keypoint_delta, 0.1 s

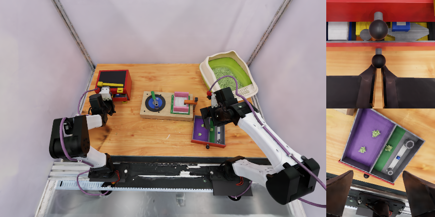R 244 718 331, -11 92 39, 96 0 29, 86. L -328 811 498, 1 55 84, 100 -3 0, 7. Camera 854, -1 86 50, 100 2 0

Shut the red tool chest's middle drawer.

R500500500496500499504500501 L502484519490483511499481511
